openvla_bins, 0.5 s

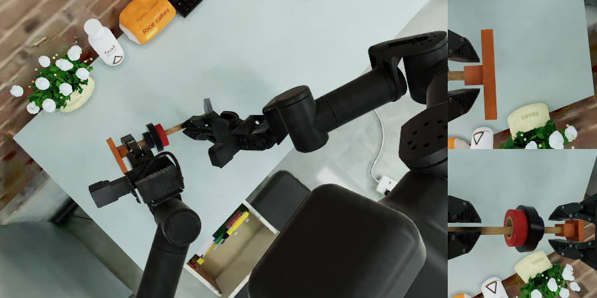R -98 -62 930, -80 -8 60, -26 -85 -45, 12. L -243 -3 900, -46 -31 83, -24 -86 -45, 38. Camera 998, 0 -17 -99

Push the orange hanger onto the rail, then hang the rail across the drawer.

128 128 128 128 128 128 0 145 139 96 129 128 128 92
